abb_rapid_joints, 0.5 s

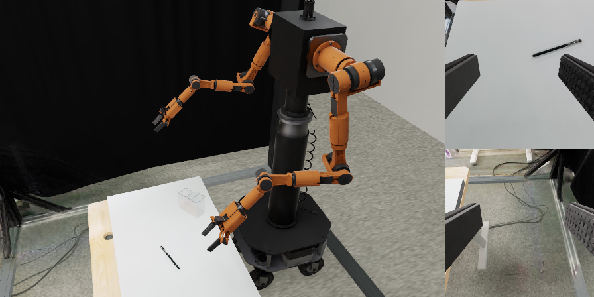R joints 111 -76 -86 -79 17 54 -8, 612 -404 228, 74 -1 -67, 0 -100 0, 73. L joints -79 -89 103 -101 17 46 -20, 539 400 162, 72 2 -69, 1 -100 -2, 72. Torso joints 60. Base. Camera 746 1285 1218, -24 -79 -56, -96 30 0
T_ROB_R: MoveAbsJ [111.3,-76.1,-86.3,-78.6,17.1,53.6,-7.6], vmax, fine, tool0;
T_ROB_R: g_MoveTo 72.6;
T_ROB_L: MoveAbsJ [-78.7,-89.0,103.5,-101.4,17.0,46.2,-19.9], vmax, fine, tool0;
T_ROB_L: g_MoveTo 72.4;
Set_torso [60.0];
Set_base [0.0,0.0,0.0];

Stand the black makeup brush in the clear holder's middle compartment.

Set_base [23.6,-8.2,0.0];
